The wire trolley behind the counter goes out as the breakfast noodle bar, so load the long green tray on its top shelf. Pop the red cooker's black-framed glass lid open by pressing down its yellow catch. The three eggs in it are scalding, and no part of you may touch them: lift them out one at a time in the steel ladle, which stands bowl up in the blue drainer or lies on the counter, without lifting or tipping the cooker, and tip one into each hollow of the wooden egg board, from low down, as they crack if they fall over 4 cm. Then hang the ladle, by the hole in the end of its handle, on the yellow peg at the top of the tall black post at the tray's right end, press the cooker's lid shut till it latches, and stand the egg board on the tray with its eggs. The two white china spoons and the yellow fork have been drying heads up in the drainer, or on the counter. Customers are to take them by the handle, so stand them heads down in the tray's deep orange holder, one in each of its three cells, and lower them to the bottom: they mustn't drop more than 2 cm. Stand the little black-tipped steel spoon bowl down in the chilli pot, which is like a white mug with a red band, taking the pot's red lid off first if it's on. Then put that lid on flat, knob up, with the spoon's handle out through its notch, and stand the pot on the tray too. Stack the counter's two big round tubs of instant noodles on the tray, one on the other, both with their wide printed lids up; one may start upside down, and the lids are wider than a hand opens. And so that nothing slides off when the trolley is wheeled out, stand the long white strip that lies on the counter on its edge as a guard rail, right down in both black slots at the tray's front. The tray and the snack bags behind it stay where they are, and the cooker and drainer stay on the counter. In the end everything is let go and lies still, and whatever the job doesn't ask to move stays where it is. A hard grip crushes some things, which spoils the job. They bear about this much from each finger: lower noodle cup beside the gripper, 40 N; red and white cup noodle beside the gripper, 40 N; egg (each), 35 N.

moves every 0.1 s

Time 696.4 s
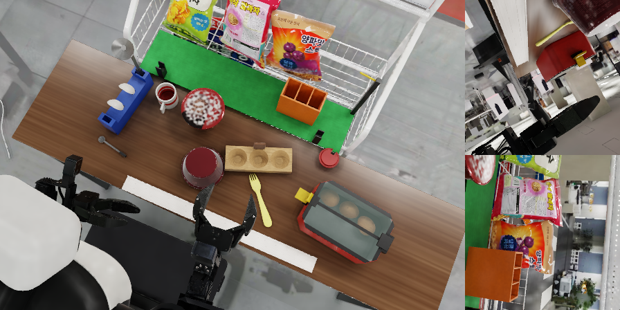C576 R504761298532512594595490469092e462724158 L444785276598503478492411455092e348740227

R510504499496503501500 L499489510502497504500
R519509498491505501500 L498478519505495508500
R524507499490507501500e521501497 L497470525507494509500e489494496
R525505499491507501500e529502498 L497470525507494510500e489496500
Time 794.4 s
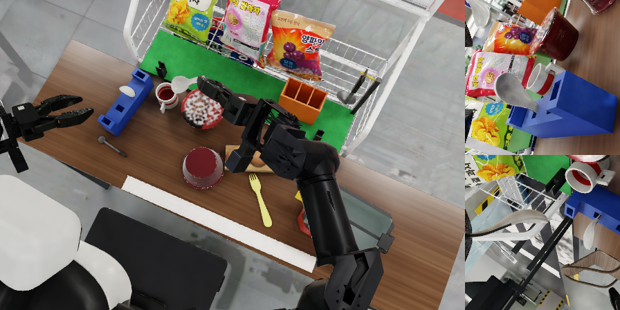C576 R485737354434538565436427478004e544693233 L411763347582537544443552563057e333666324

R533495500495507491497 L507484501464484476500e443490462
R533496500495507491497e503494494 L508483506471486479500
R535498500495507491497e502495495 L504490506473488482500
R536500500496508492497 L502493506474488484500
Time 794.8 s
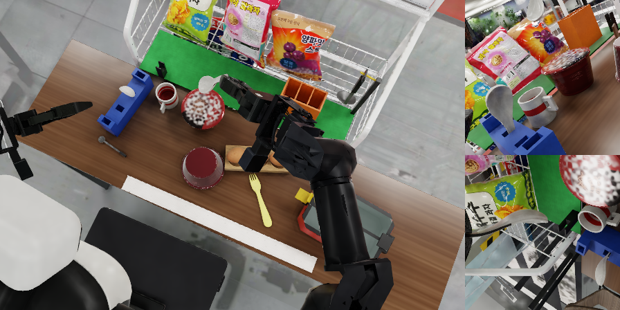C576 R499736354447551568425435490004e545690231 L413760346583534543455587519057e316664312

R537501500495508492497 L501493507473488485500
R537500500495507491497 L501494505472488484500
R536499500495507491497 L500495506474488485500
R537500499495508491497 L500497505473488485500
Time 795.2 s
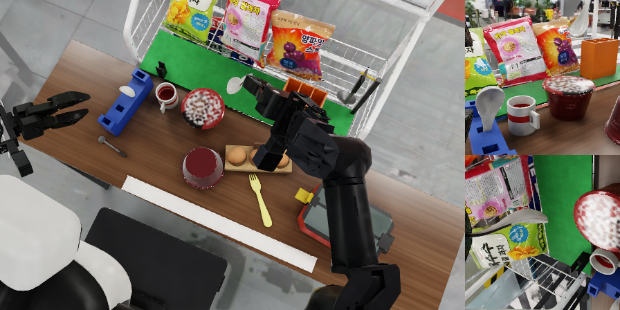C576 R513736355461561569417444503004e546686231 L414759346584534543475594475057e310666306

R537501499495508491497 L500497505472488484500
R536501499495508492497 L499499505473489485500e487516485
R536501500494508492497 L498500504472489486500e487518485
R537501500494508491497 L498500503471488485500
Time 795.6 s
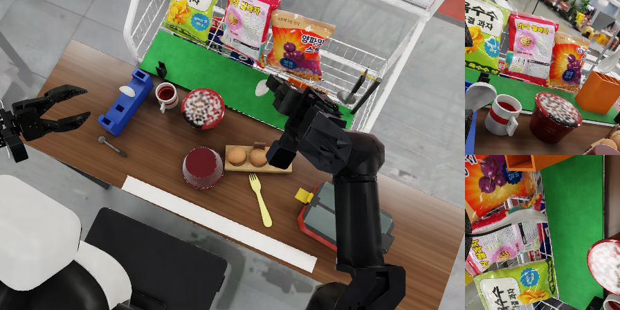C576 R529737354478570567412456517004e546684232 L414758347584533544503577437057e306671301

R535500500495507491497 L499500502472489486500
R535501499495507491497 L499502501472489486500
R536501500495508491497 L500501500470489485500
R535501500495508492497e497500510 L500501499471489485500
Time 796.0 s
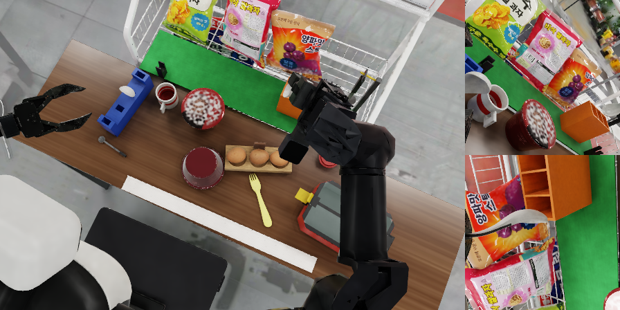C576 R543736355495577564410469529004e545681235 L414758348584533544529542414057e303676297

R536501499495507492497e497500511 L496497502481491493500
R537501499495508491497 L492495502488493500500
R537501499495508491497 L492494503492495504500
R519500500497504495497 L489493504490493504500
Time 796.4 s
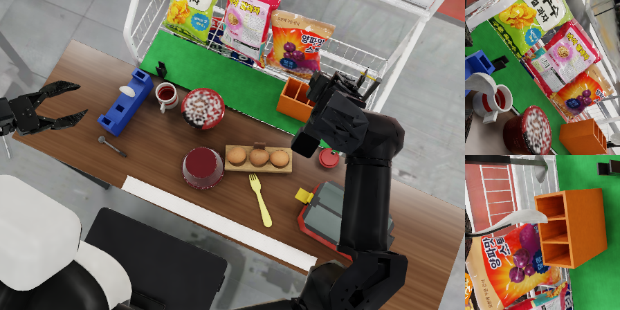C576 R556736355509580559410481539004e544681239 L411756349580539546538527411057e307667303

R507501499 L487489506488491504500
R501502499 L487487506488490505500
R500502499 L487487506488490505500
R500502499 L488487505489490504500
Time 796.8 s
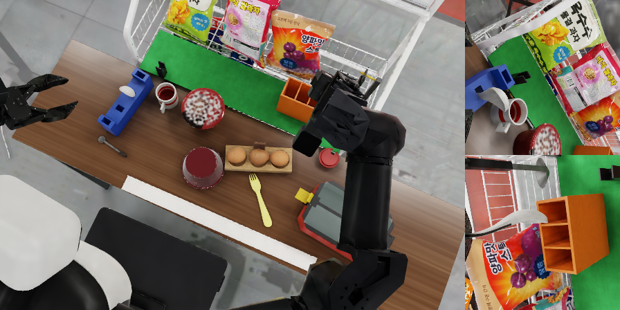C576 R558736355511580558410482541004e544680240 L405752353568554549552513415057e316647306

R500502499 L488487505489490504500
L494491502493494502500
L495491502495495502500
L493493502493493502500
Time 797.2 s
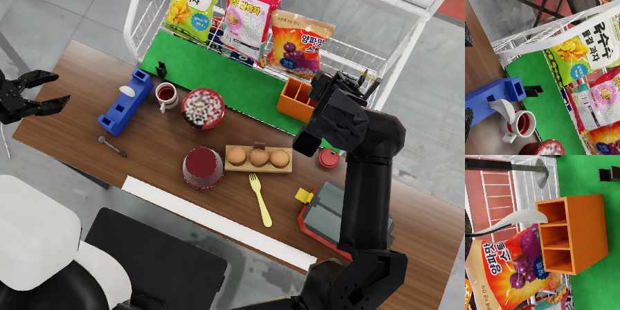C576 R558737355511581558410482541004e544680240 L401749355559563550561506421057e321636304

L494491503494493502500
L498494501497497501500
L499495501497498501500
L498495502496496501500
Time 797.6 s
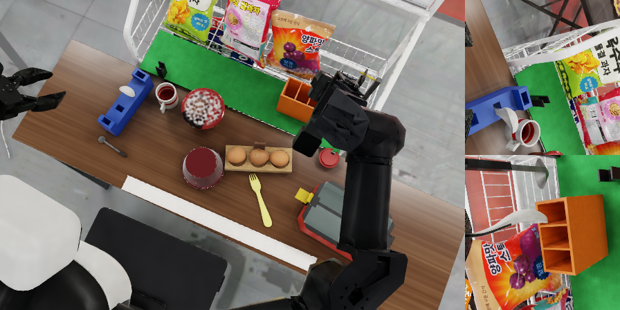C576 R558737355511581558410483541004e544680240 L398747356554567551566503425057e324630302

L499492502497496500500e501490491
L499493501496496500500e500491491
L497493502496496501500
L500494502
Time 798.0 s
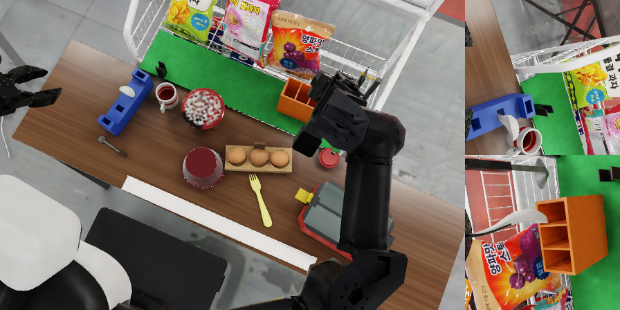C576 R558737355511581558410483541004e544680240 L396746356549571551571501430057e325627299

L503496500
L503499499
L502499499
L502499499
L502499499
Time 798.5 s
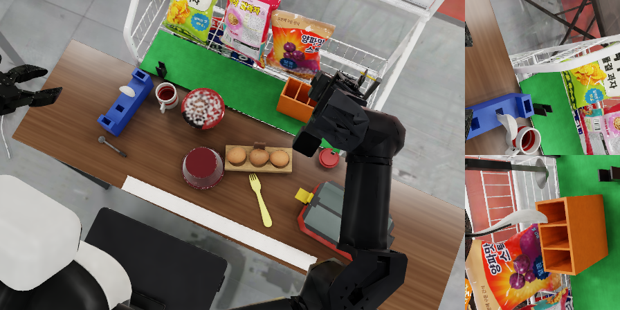C576 R558737355511581558410483541004e544680240 L396745357549571550571501429057e326626299

hold
hold
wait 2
R501508499501500501497
R501517499501499502497
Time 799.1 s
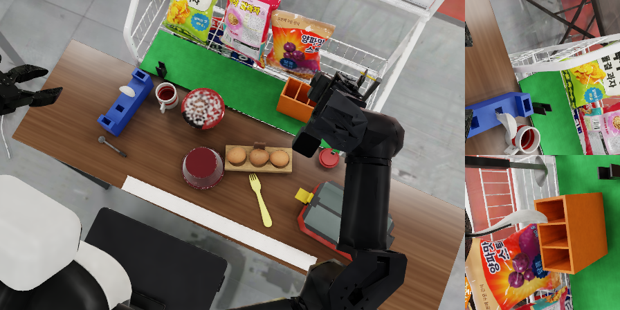C576 R557739355509580559410482540004e544681240 L397745356550571550571501429057e326626299

R502525498
R503528499
R502534499
R501537499
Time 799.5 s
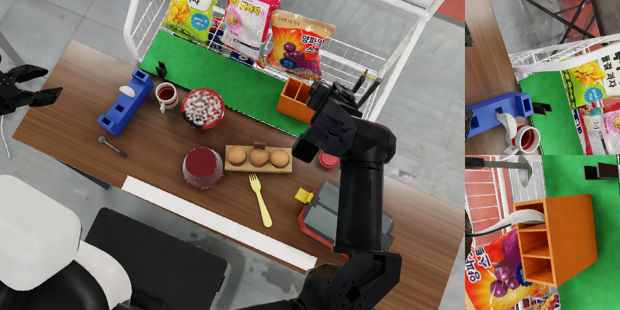C576 R558751354509580559410481540004e543685239 L397745356550571550571501429057e326626299

R500526499
R499522499
R501521501
R500524499
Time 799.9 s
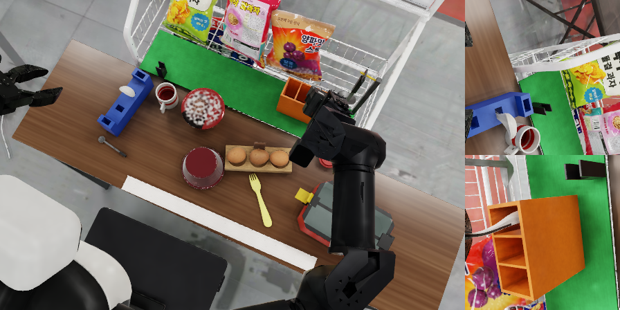C576 R558760354509580559410481539004e543689239 L397745356550571550571501429057e326626299

R501519499
R502514500
R502508500
R501507501
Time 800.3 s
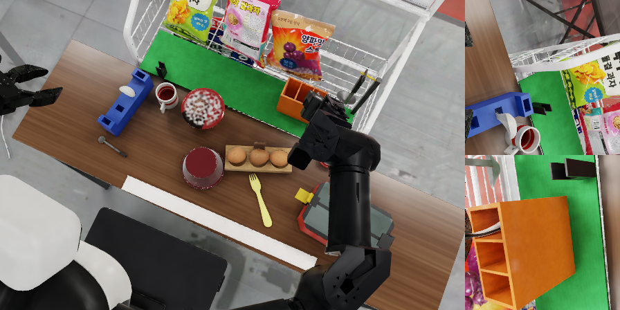C576 R558766354509581559410481539004e542691239 L397745356550571550571501429057e326626299

R502506501
R501508500
R502507500
R501508500
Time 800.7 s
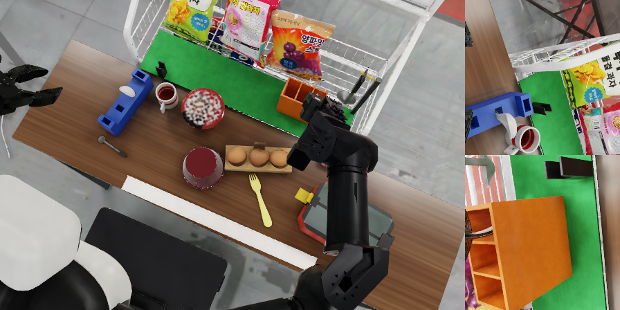C576 R558768354509580559410481539004e542692239 L397745356550571550571501429057e326626299

R502508500
R501505500
R502501501500501500514
R502499501500501500510
